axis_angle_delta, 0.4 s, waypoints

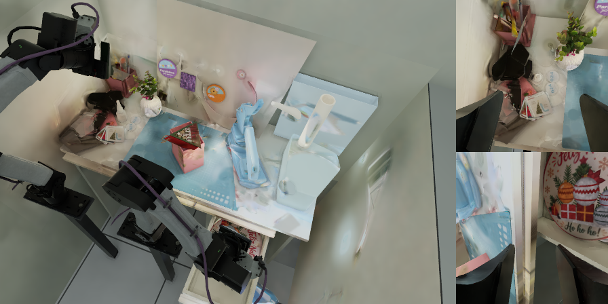R 71 -405 53, 66 -30 -68, -72 -2 -69, 45. L 340 151 308, 81 7 -58, 8 -100 0, 87. Camera -215 -409 958, 54 10 -84, 33 -94 9

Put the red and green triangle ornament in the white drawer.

right position: 10.0 11.2 10.3; rotation: 0.94 -0.34 -0.11 10.1; gripper: 4.5
left position: 0.0 0.0 0.0; rotation: 0.09 0.97 0.21 0.1; gripper: 8.7
